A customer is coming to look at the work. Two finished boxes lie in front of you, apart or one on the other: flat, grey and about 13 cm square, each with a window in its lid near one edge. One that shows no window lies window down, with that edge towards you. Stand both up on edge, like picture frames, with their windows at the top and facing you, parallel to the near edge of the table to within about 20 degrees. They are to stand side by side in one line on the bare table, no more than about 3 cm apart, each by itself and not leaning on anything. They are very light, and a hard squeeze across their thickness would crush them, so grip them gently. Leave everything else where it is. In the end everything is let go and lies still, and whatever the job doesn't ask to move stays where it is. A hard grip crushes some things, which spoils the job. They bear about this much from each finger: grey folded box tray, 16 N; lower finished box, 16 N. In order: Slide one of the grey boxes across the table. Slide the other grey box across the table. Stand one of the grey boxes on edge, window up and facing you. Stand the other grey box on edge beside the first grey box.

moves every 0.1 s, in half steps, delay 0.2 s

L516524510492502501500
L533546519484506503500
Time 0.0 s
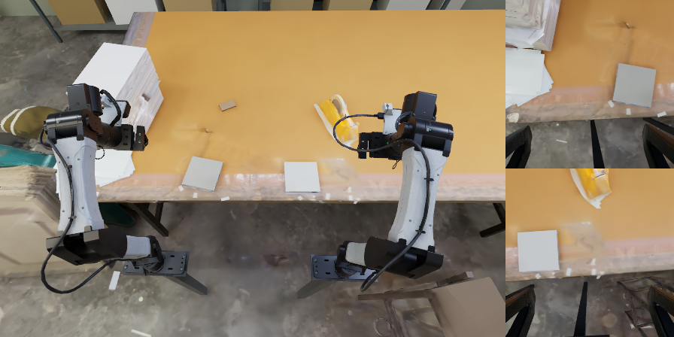C561 R586666360504588547600499494098 L410664368502588548600499497098

L545566528478508503500
L547576529478504503500
L543574530480500504500
L543570528484500503500
L541570531486498502500
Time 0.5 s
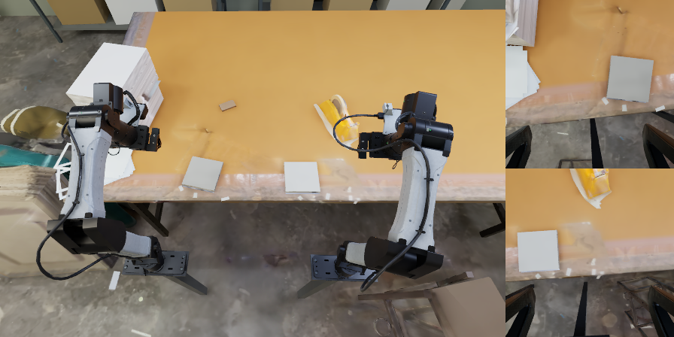C561 R586666360504588547600499494098 L418675372504593536599500489098

L542572533486498502500
L544572532487498504500
L546572532487500504500
L545572530487500504500
L543572530486498502500
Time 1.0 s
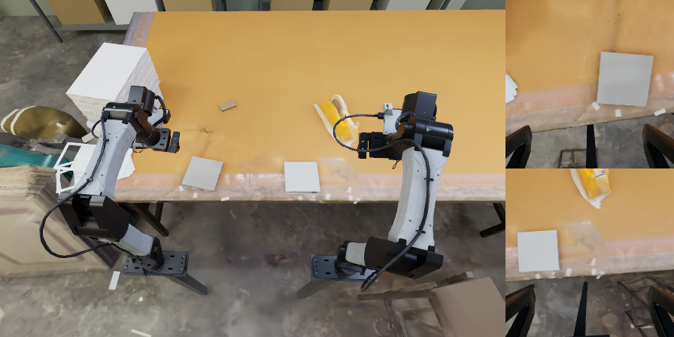C561 R586666360504588547600499494098 L428689379504596527599500486098

L545574530486498502500
L546576527484500503500
L546574525485500505500
L546572525485500505500
L547566529485500505500
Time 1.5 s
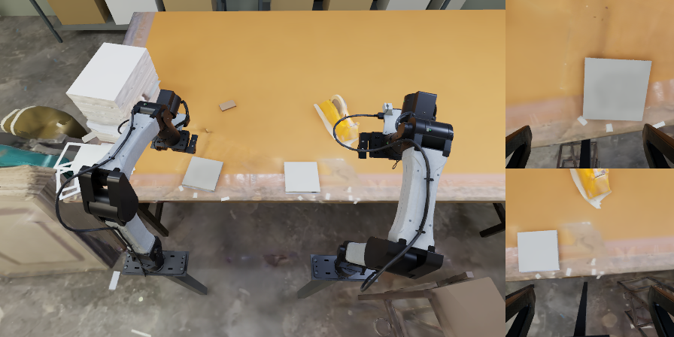C561 R586666360504588547600499494098 L438704385503598518598500483098

L543556530489500504500
L533538523492500502500
L526530515490500503500
L523524512489500504500
L523526512486502502500
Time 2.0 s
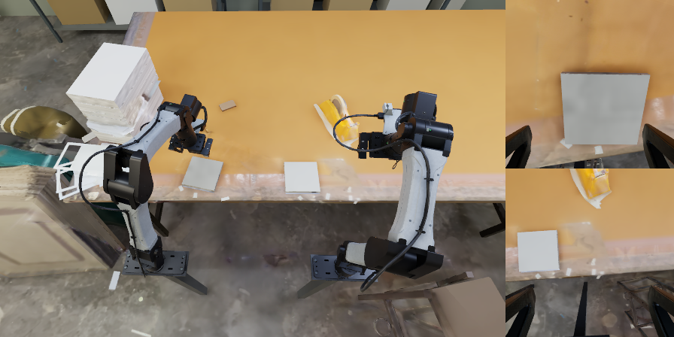C561 R586666360504588547600499494098 L446715391502599510598500480098

L518528498484502503500
L513524489482502504500
L513518487484502503500
L513516489486502502500
L511516488486500502500
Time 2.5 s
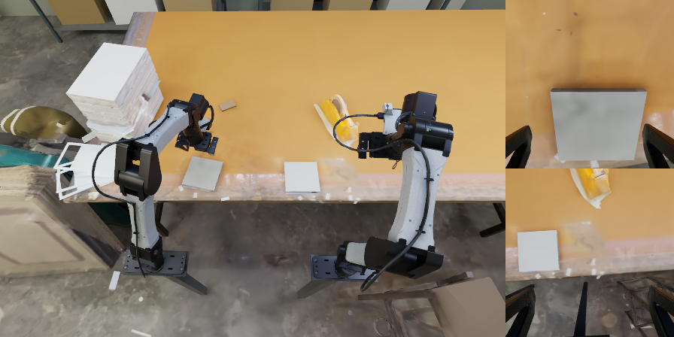C561 R586666360504588547600499494098 L450720395501600507598500479098

L510518486484500503500
L510516486484500503500
L507512483486500502500
L504508480488500502500
L502504479488500502500
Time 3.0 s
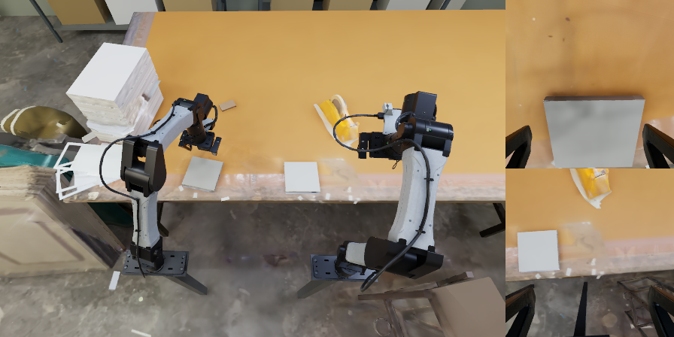C561 R586666360504588547600499494098 L452722397501600505597501478098

L502504480490500503500
L502504480490500503500
L502504480490500503500
L501504483490498503500
L498504488492498502500
L498502494
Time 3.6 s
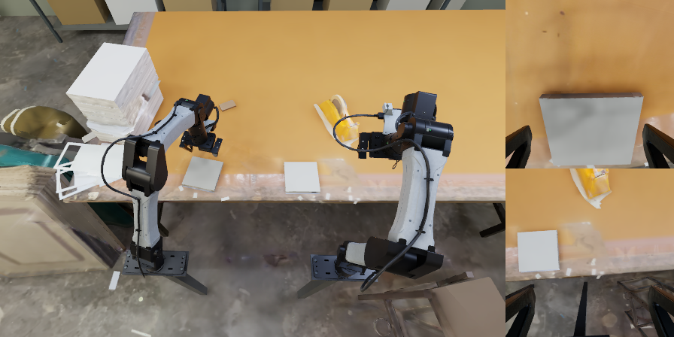C561 R586666360504588547600499494098 L452723395500600502597501477098

hold
hold
hold
hold
hold
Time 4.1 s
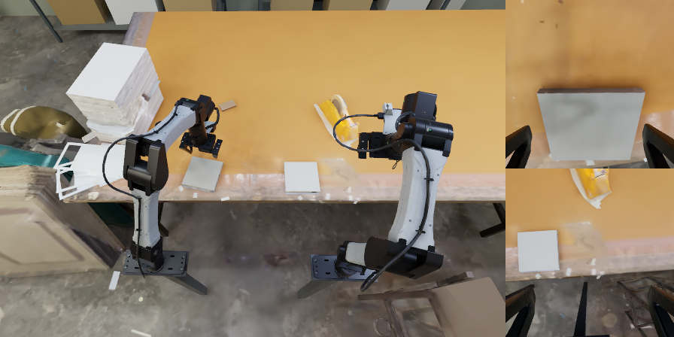C561 R586666360504588547600499494098 L452723394499600499598501478098

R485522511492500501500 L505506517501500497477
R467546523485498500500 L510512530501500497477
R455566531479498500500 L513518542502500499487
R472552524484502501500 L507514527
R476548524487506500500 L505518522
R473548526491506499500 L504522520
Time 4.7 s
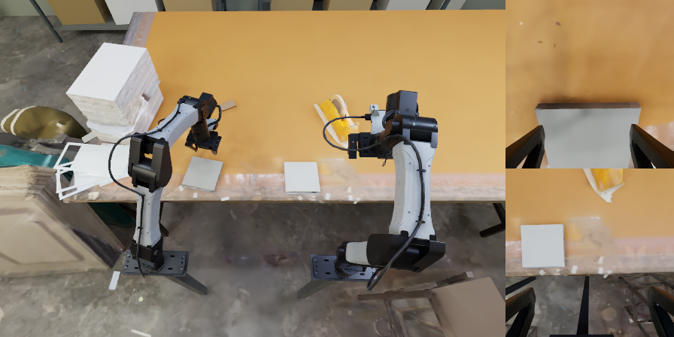C561 R579674364500592538600500499098 L454725400500600501598500478075

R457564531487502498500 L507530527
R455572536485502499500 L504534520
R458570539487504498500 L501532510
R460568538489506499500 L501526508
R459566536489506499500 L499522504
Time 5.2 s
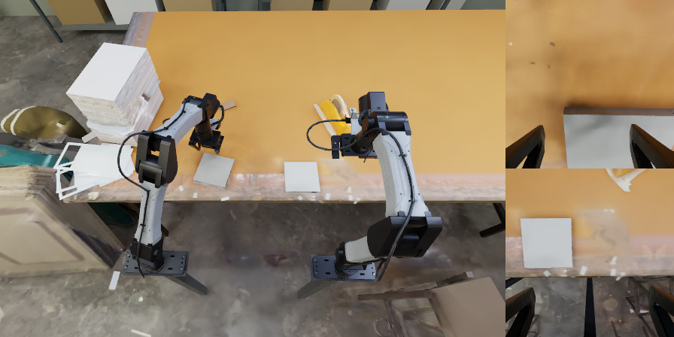C561 R571686369500596529600500500098 L455731403499600498598500478075

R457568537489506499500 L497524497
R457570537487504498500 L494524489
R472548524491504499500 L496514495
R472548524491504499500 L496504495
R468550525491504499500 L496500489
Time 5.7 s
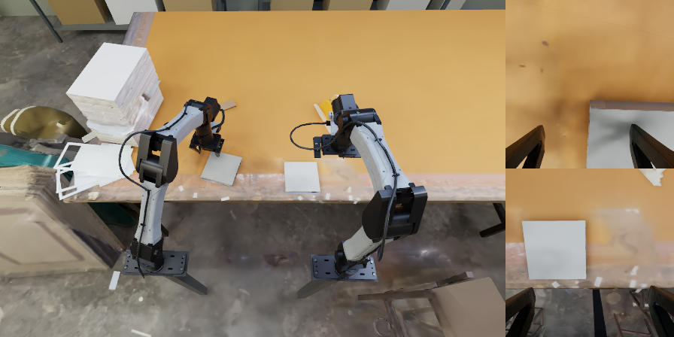C561 R561699376500598521600500500098 L455735402499600498598500478075

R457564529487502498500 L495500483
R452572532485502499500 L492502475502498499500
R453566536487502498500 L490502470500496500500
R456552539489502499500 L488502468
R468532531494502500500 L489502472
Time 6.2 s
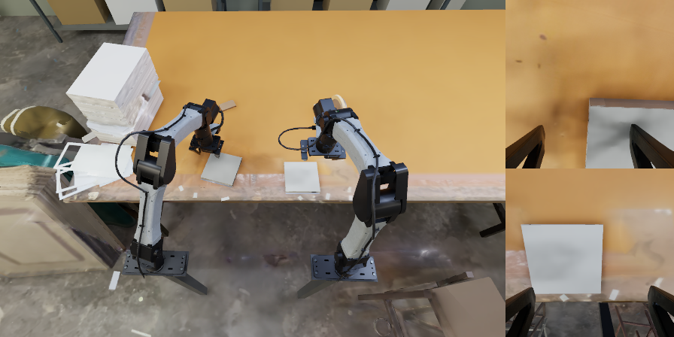C561 R553713381500599512600499501098 L455735400501600500598499479075

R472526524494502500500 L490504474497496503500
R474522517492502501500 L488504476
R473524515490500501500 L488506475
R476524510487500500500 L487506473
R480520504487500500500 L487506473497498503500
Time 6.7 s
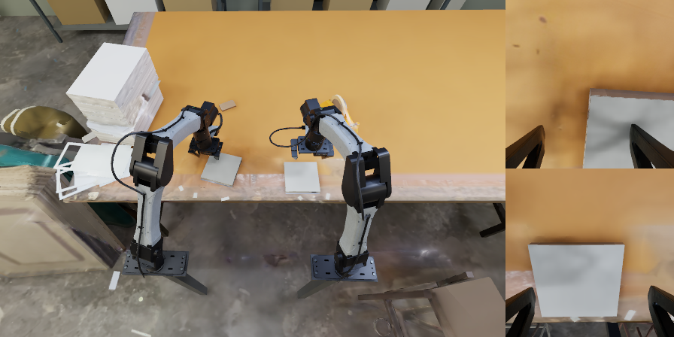C561 R548720388501600508600499501098 L454735398502600501598498482075

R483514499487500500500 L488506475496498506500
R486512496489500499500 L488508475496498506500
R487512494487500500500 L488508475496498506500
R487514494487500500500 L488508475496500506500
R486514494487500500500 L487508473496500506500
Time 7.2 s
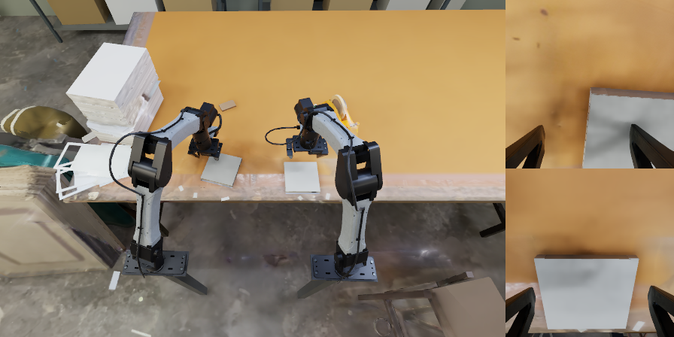C561 R545723390501600505600499501098 L454735398502600502599498484075

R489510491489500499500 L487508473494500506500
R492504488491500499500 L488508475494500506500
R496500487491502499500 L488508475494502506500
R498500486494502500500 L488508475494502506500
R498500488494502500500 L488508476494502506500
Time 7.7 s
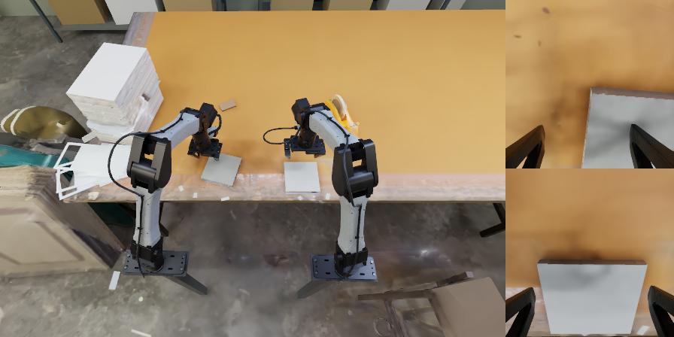C561 R544725391501600503600499501098 L454735397503600502599498484075

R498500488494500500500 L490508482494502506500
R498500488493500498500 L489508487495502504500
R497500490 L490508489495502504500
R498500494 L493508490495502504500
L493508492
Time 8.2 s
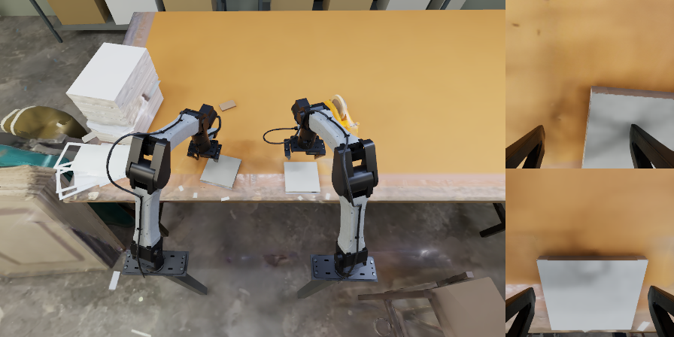C561 R543725390501600501600499501098 L454735395502600502599498484075

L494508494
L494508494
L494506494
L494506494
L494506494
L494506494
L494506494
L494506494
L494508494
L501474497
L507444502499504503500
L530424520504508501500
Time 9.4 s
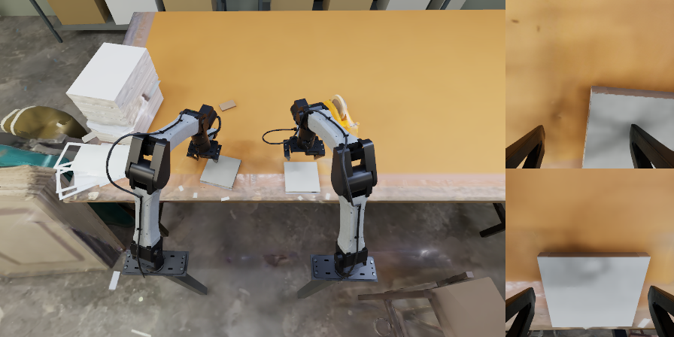C561 R543725389501600499600499501098 L453735395501600500599499484075

L561408552517510493500
L584424572524512488500
L590448572522512489500
L571472557517508488500
L566496556515504489500
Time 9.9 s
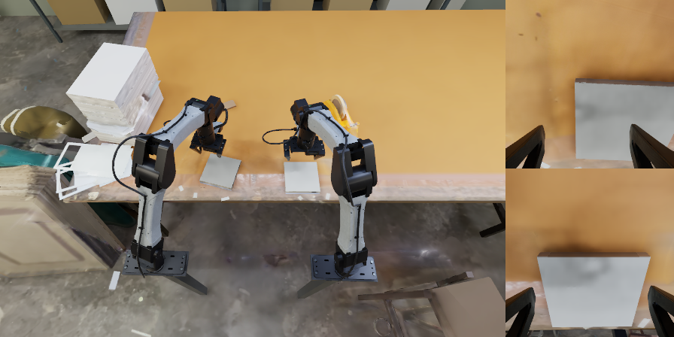C561 R543725389501600499600499501098 L461724398497600501597503476075

L567508558515502489500
L562502562517500488500
L555514554517500486500
L541522543517496486500
L532516540518494484500
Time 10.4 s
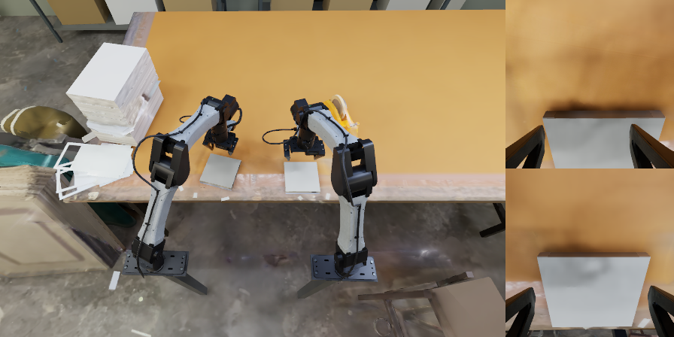C561 R543725389501600499600499501098 L470731402496600500595504470075

L528514535520494483500
L522502524518492484500
L517496513518492484500
L506496498511488488500
L498496486505486490500
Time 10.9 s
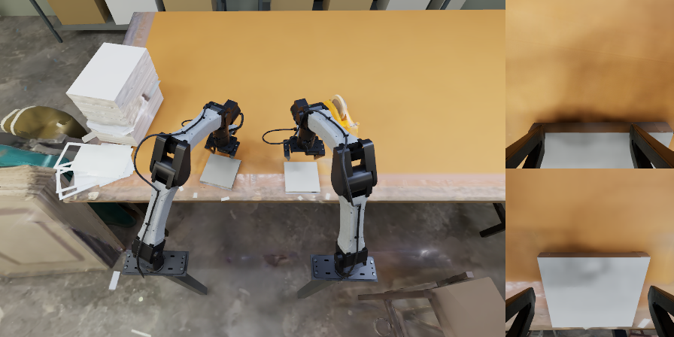C561 R543725389501600499600499501098 L469734401497600502596504471075

L499498490503488491500
L494500489501488491500
L493502492499488492500
L493502490500488494500
L493504492498488494500
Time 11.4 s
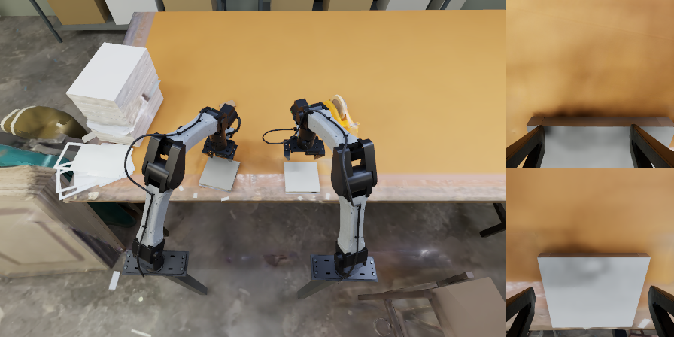C561 R543725389501600500600499501098 L467734396498600502597503475075

L492504494498488494500
L492506494498490494500
L489506493498490494500
L487508492497490497500
L487508494497490497500
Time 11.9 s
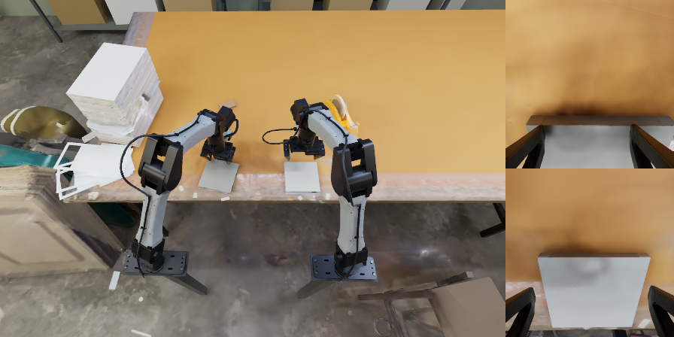C561 R543725389501600500600499501098 L466734393499600501598501478075

L491508497497490497500
L492508501497492499500
L492508502497492499500
L492508502497492499500
L492508502497492499500
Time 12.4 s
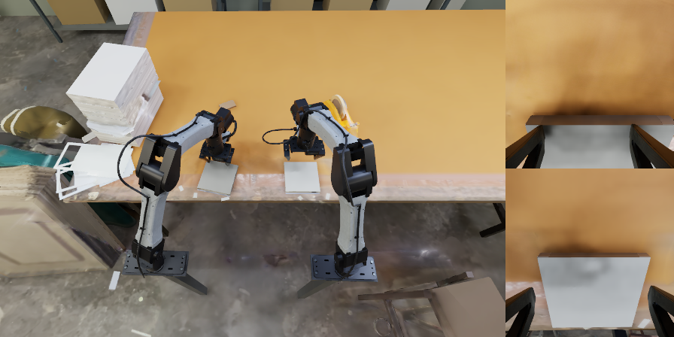C561 R543725389501600500600499501098 L465735392500600500598500480075

L492508502499494498500
L492508502499494498500
L492508502499494498500
L493508504497494499500
L495508504497494499500
L493506504497494499500
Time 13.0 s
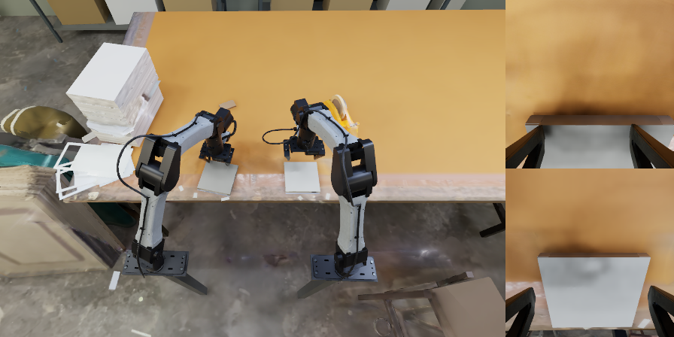C561 R543725389501600500600499501098 L465735392500600501598500480075

L495508504
L493506504497494499500
R502506527500500500477 L499488509497496499500
R504514553500502500477 L502468514
R507534561500504500488 L514462531499500498500
R515556546 L532458555505502496500
R513554515494502500500 L540474565510502493500
R506544506 L539496557511504490500
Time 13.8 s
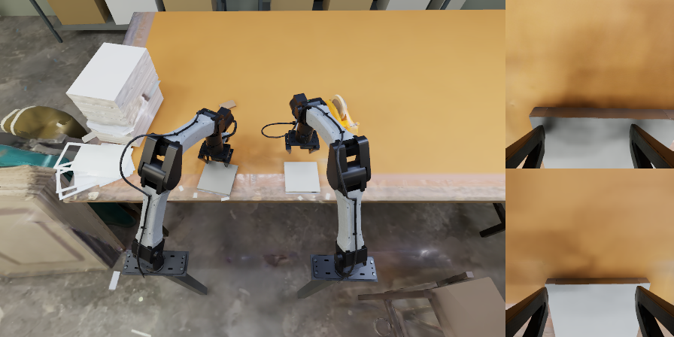C561 R543729399501600501600499499076 L465733392496600494598503480075

R501524491 L529506539511504490500
R502518479 L527506533511502488500
R501512458 L527496531515502487500
R499494450 L528494527517502486500
R497478446507498502500 L525490519517500486500
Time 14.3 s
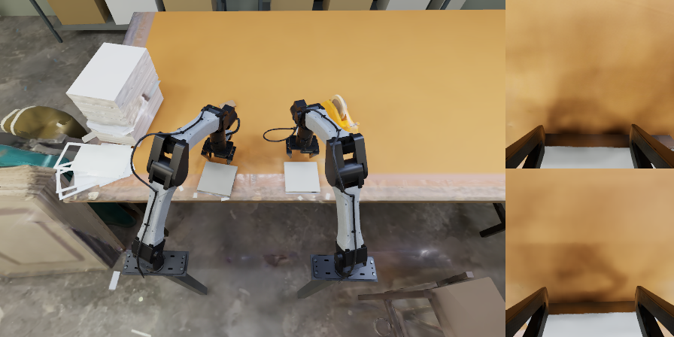C561 R545738396502600497600498498076 L466737395494599492598504479075

R494474447509496501500 L524484515519500486500
R490480463507496502500 L524484515517500486500
R492486469505498503500 L521484506513500487500
R494490468 L520482504513500489500
R497490463 L519484500511500490500
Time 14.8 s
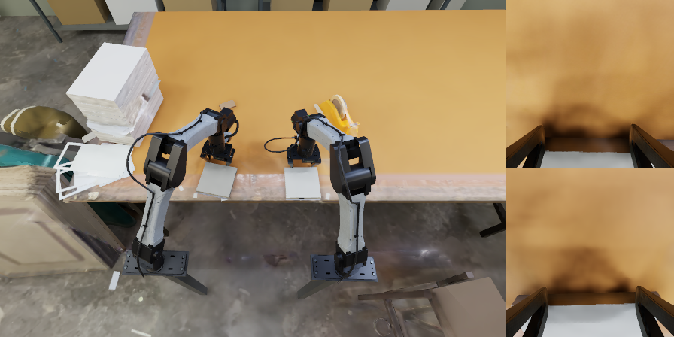C561 R545737388501600498600499500076 L465738393495600495598503479075

R495488464 L520482502511500490500
R493488471 L521484506511500490500
R495490472 L518486505511498490500
R495490472 L518486503511498490500
R495490472 L517486501510498491500
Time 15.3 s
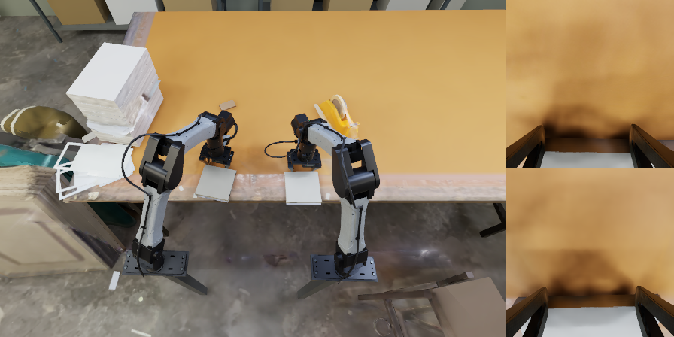C561 R545737383501600499600499500076 L464738390496600495598503479075

R496488474 L517488501510498491500
R497488478 L519488507510500491500
R496488482 L520488510508500491500
R497490484 L523486514508500491500
R497490484 L521488514508500491500
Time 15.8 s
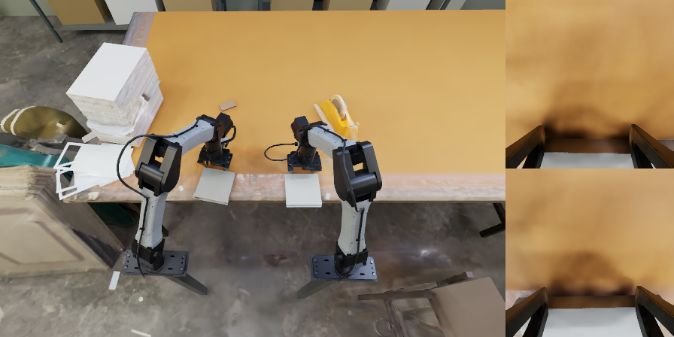C561 R545737381501600499600499499076 L463738388496600496598503480075

R497490484 L521488514508500491500
R498488486 L521488514508500491500
R496488489 L521488514508500491500
R498492492 L521488514508500491500
R500498494 L519488513508500491500
R503500495 L514488517508498493500
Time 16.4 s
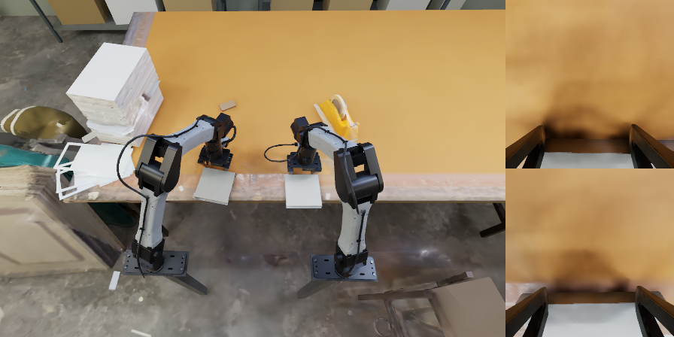C561 R544736380500600500600500500076 L464738387496600496598503479075

L505488517506496494500
L502488514505498496500
L502488512
L501488510
L501488508
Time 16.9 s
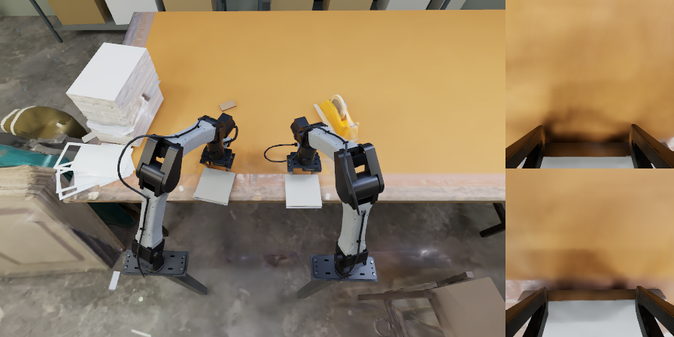C561 R544736380500600500600500500076 L466738388499600498598501479075

L501488508
L501490508
L500490506
L499494503
hold
hold
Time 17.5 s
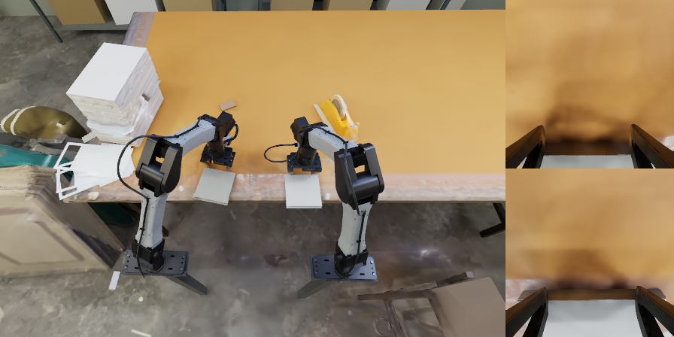C561 R544736379500600500600500500076 L466736389500600500598500479075

L497502497
L497502497
hold
hold
L499502496
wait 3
R500476506 L502500487
R500450513 L507498475500502500500
R487424511510508511477 L502498466
R471408514522516522477 L497500465
R456406501529524533487 L500502468
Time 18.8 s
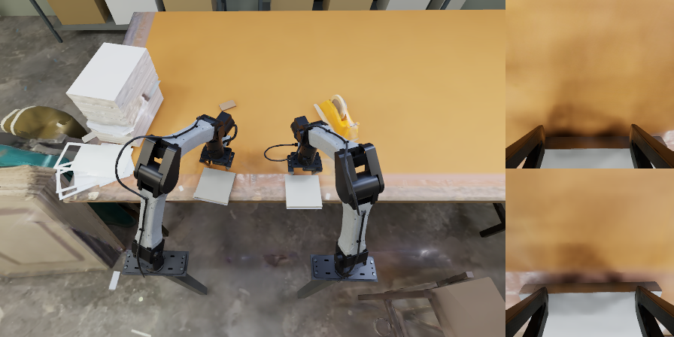C561 R544732379500600498600500499065 L465736386499600499598501480075

R443414493531528536500 L501506470
R431434487529532539500 L502508474
R417444489531532543500 L503510476502498499500
R431462501526524534500 L506510486
R430464506527524533500 L508508493
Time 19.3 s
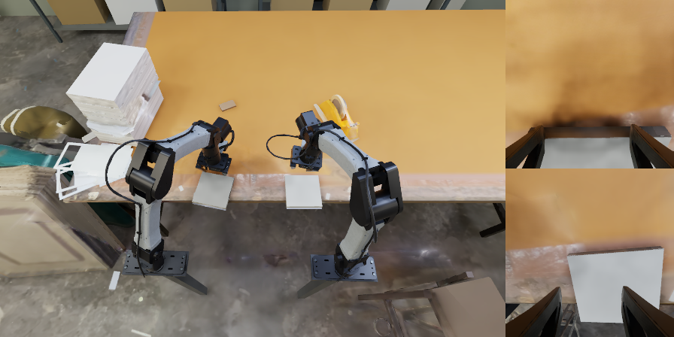C561 R536716373483598514597519485053 L463735380499600499598501479075

R424464505530526534500 L510508499
R430468504526522529500 L510508499
R423462502529524533500 L510508497
R418462505532528536500 L508508498
R425470501529526533500 L508506498
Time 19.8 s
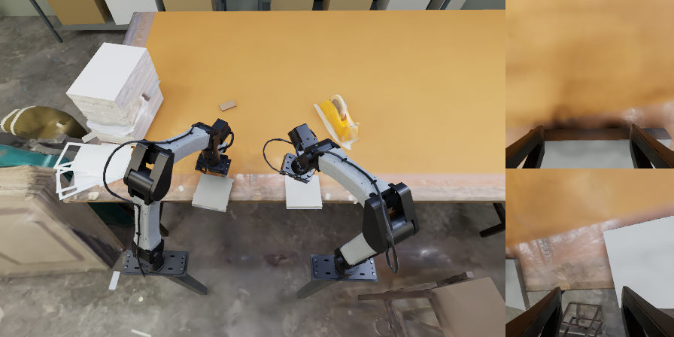C561 R526712366471592527590535476053 L463735380500600499598500480075

R421468502532528534500 L504504499
R418466507534532535500
R422468506534530533500
R418466505534530535500
R416466508535534537500
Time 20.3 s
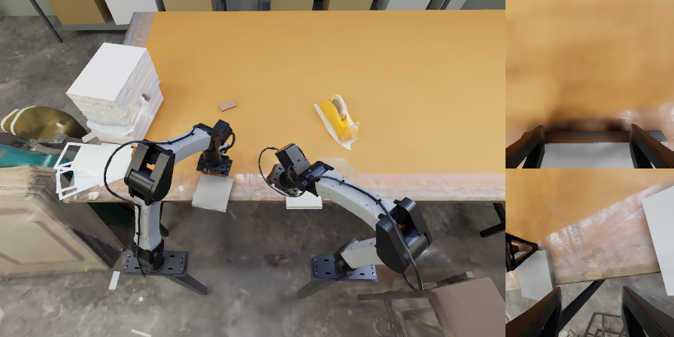C561 R513713356462584539582550471053 L464736379500600500598500480075

R418466505535532537500
R417468503536534539500
R415468504536536541500
R418472505534536540500
R417482503532536542500
